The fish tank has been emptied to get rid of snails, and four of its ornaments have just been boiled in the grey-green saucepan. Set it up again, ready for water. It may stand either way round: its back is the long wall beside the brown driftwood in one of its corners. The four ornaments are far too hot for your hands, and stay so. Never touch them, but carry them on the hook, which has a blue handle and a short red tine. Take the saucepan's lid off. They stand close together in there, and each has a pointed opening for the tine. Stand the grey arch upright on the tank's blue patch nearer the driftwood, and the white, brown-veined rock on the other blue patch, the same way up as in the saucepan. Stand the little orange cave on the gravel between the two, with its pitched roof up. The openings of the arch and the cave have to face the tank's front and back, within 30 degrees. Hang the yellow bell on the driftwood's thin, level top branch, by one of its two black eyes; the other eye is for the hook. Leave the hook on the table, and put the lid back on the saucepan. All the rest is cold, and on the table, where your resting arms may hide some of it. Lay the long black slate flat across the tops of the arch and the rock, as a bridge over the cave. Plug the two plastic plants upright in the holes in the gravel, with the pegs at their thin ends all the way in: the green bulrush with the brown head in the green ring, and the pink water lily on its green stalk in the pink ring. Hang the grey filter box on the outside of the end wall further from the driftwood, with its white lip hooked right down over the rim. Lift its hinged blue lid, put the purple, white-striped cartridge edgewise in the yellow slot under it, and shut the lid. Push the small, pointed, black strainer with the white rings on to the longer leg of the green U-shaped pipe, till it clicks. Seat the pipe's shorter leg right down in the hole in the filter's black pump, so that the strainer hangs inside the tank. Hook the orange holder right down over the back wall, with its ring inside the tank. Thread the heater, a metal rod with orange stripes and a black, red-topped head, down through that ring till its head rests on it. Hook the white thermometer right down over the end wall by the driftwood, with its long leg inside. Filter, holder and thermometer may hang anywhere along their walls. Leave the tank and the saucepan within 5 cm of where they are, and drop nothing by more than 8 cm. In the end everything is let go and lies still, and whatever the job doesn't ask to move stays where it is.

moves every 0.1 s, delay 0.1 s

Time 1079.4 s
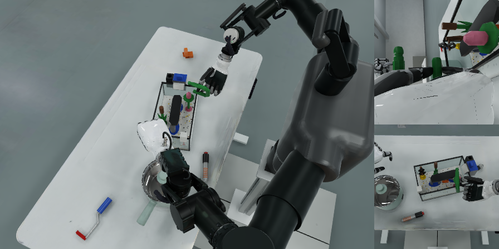C560 R508707407421520442513598516013e584639465 L478684348484590541476456587036e526624256

L524494527498508505500
L525495528497508506500
L525495527497509506500
L525497527498509506500
L524498528498508506500
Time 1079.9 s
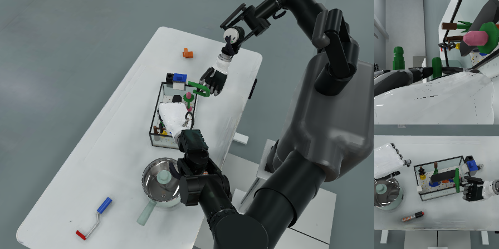C560 R508707407421520442513598516013e584639465 L490682361480589540493458591036e522622262

L525499527497508505500
L525500527496509506500e485499520
L526501528496509507500e484499523
L525503527497508505500
L525504528497508506500
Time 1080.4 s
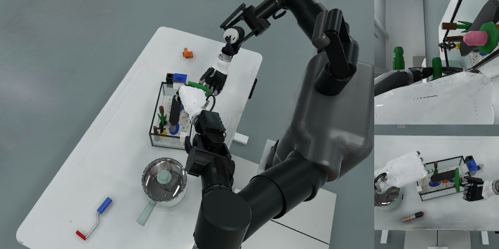C560 R508707407421520442513598516013e584639465 L502681374475589538510463592036e516620272

L525505529496509507500
L526505528496509506500
L523507527496509506500
L519508525496508506500
L516508522496507506500
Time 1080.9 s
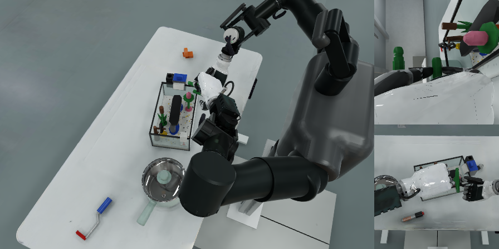C560 R508707407421520442513598516013e584639465 L514684387470588537526471592036e510618288

L514506518497505505500
L509503511498503503500
L505504508499503502500
L503506508499503502500e496507509
L504507508498503501500
